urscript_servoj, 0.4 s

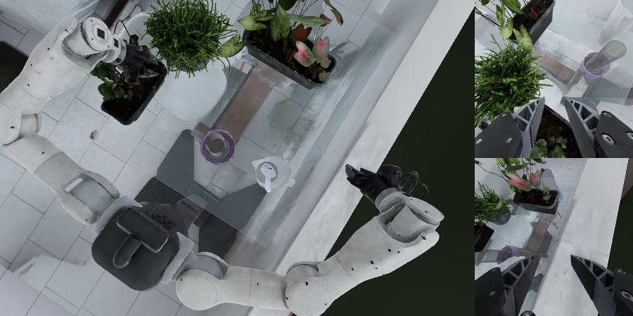R joints 21 -33 -6 -44 30 59 88, 534 -410 374, 35 43 -83, 41 -87 -28, 52. L joints 122 19 -135 -93 -41 50 -71, 435 336 346, 28 -28 -92, -80 -59 -7, 31. Camera 302 -111 1191, 6 4 -100, 58 -82 0
servoj([0.3727, -0.5759, -0.0974, -0.7652, 0.5259, 1.0311, 1.5378]) # right
rq_move(88) # right
servoj([2.1306, 0.3260, -2.3534, -1.6252, -0.7150, 0.8669, -1.2440]) # left
rq_move(155) # left

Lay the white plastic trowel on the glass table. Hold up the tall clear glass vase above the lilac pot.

servoj([0.7343, -0.7403, -0.8965, -0.8127, 1.1907, 1.0356, 1.2636]) # right
rq_move(105) # right
servoj([2.1621, 0.4287, -2.3397, -1.7063, -0.7876, 0.8553, -1.1756]) # left
rq_move(171) # left
